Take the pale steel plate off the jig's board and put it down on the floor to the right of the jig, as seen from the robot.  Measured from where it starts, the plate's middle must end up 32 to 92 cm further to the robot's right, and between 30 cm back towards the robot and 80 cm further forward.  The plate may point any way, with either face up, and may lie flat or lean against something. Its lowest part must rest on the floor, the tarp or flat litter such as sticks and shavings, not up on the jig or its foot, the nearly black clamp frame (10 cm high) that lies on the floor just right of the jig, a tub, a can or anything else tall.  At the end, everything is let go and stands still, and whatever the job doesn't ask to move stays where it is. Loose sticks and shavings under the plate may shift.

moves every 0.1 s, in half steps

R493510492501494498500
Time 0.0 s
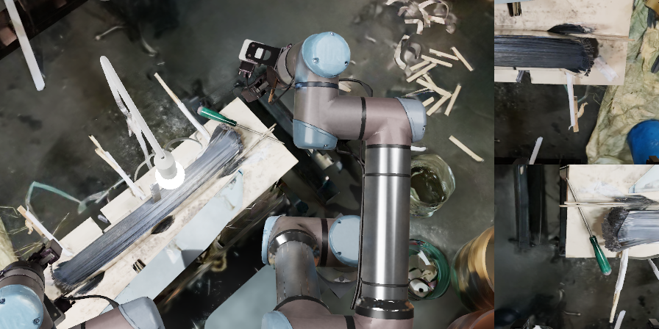C572 R507784395467589531426496432087 L393778294469587538425502434087

R478534473505478491500
R456572440508452481500
R434616399512424472500
R420660360518396461500
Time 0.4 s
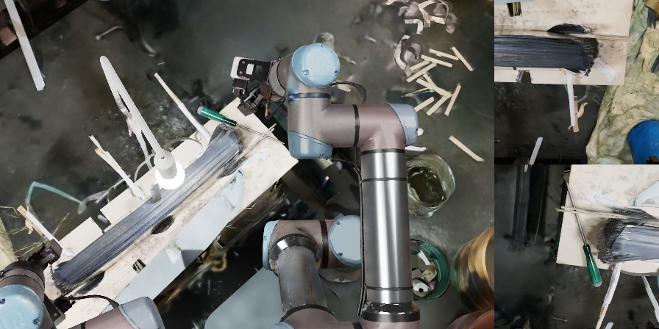C572 R502792388468590528439503421087 L393778294469587538425502434087

R417696322523372455500
R436660352521394463500
R447676332524382460500
R464688318527372460500
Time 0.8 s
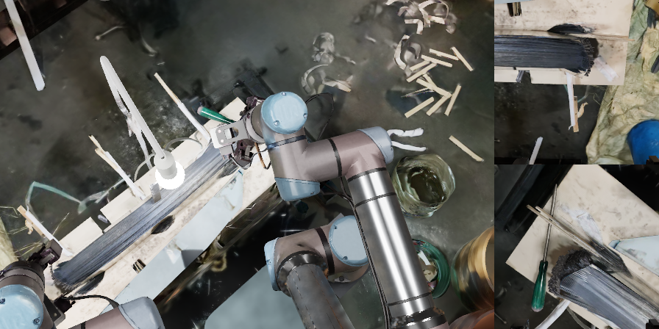C572 R494813369472593522485518403087 L393778294469587538425502434087

R476650353521398468500
R489664340525388466500
R503666339525386466500
R516668339526384467500
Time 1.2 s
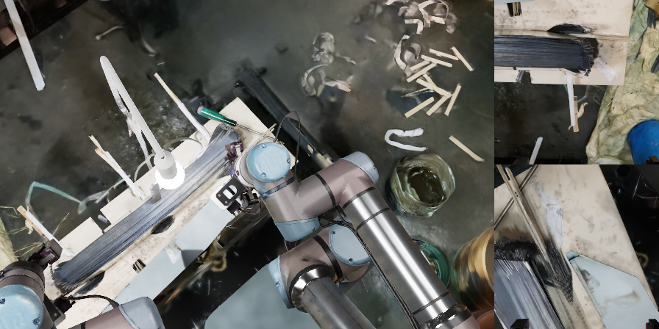C572 R491830352475595519527525407087 L393778294469587538425502434087

R525654353525392469500
R527620386520416478500
R521580425514444486500
R514548457509466492500
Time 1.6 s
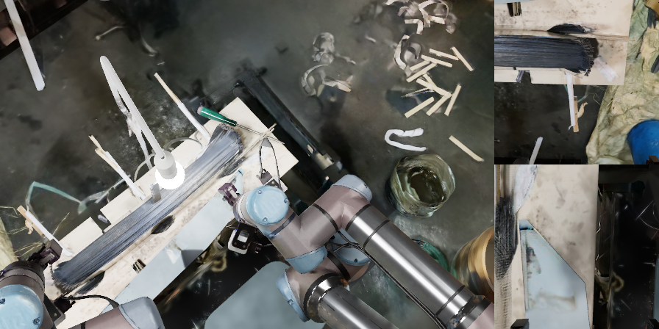C572 R494848335479596518567528431087 L393778294469587538425502434087

R507524478504482495500
R503512490502492497500
R501506496
hold
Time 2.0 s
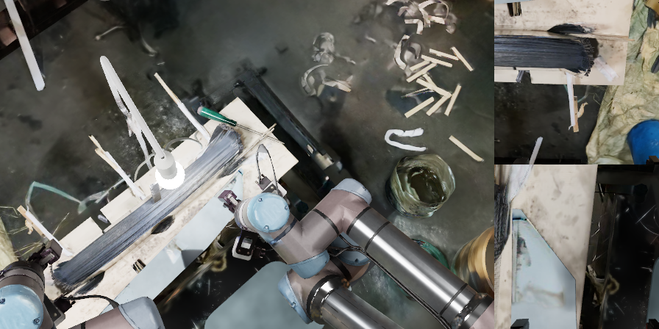C572 R495850333480596519571528435087 L393778294469587538425502434087

hold
hold
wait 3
R496498499
R482494496497500500500
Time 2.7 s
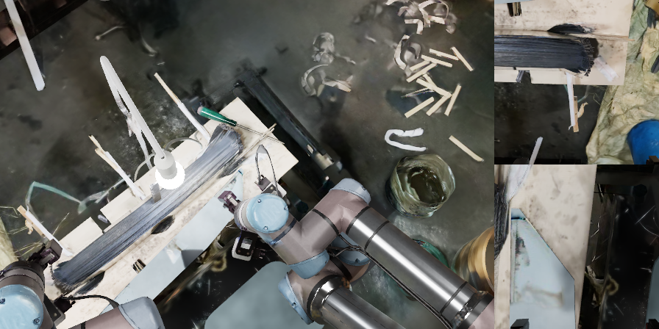C572 R495851333480596519571527435087 L393778294469587538425502434087

R463492491494500498500
R438490484492500497500
R410496475491500495500
R387506462491500493500
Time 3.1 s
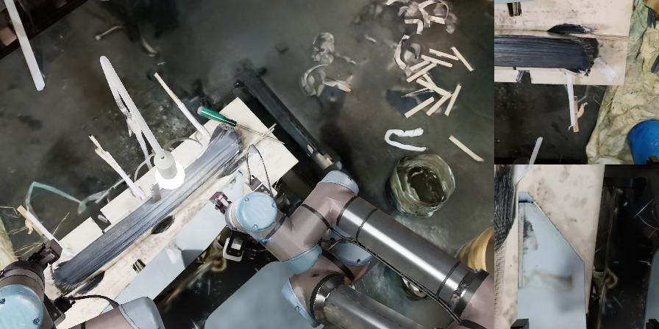C572 R488850331481597516571524434087 L393778294469587538425502434087

R367520448491502493500
R359536433492502491500
R356550421493502489500
R365560416495502491500
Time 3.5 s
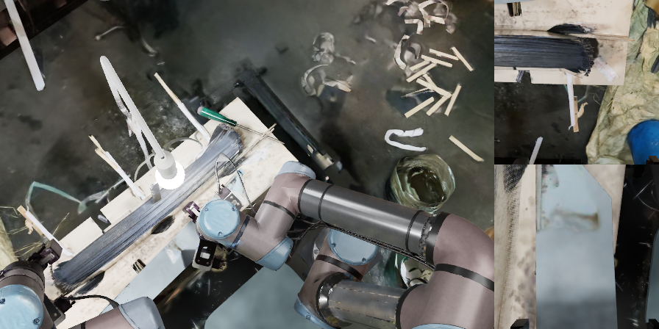C572 R474853325485598512571520433087 L393778294469587538425502434087

R384562418496500492500
R413552433498500493500
R443536452
R467522471
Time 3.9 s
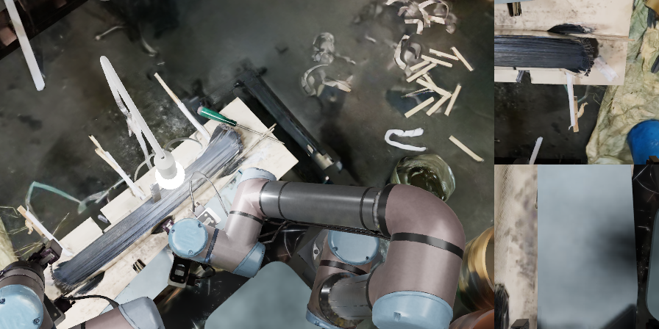C572 R462860316488599511572516432087 L393778294469587538425502434087

R481510485
R491504493
R494500498
hold
